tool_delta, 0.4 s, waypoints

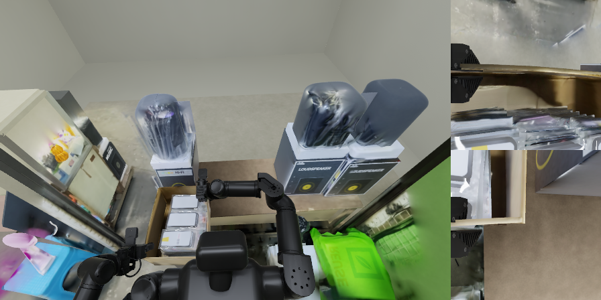R -133 1060 531, -1 96 27, 100 0 5, 7. L -437 1087 278, -1 91 41, 100 -1 4, 6. Camera 1329, -2 75 66, 100 3 0

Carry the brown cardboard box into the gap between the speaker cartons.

R493659496497500513493 L530633513495501512494
